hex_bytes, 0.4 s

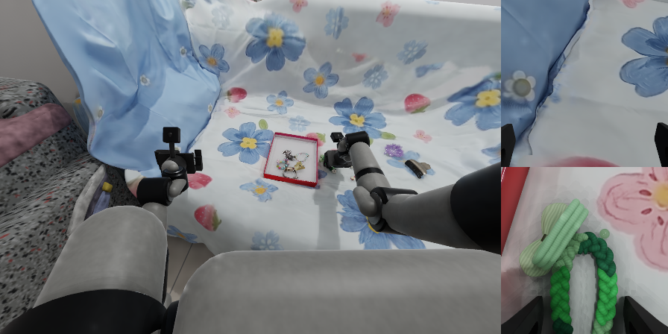R 356 597 588, -3 88 47, 100 1 6, 50. L -216 436 477, -2 37 93, 100 0 2, 89. Base. Camera 617, 0 72 69, 100 -1 0

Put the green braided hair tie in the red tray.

8028148087ED80E7FBFFF800800800800800800038800800800
